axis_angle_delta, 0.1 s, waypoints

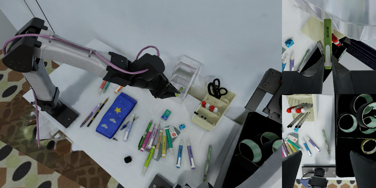R 281 -354 318, 49 -1 -87, 1 -100 1, 87. L 301 -107 161, 62 -49 -61, 59 -23 78, 13. Camera -36 -187 717, 40 28 -87, 58 -82 0

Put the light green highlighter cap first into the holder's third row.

right position: 0.0 0.0 0.0
left position: 0.6 -0.1 -2.0; rotation: -0.14 0.96 0.25 1.1; gripper: 0.0
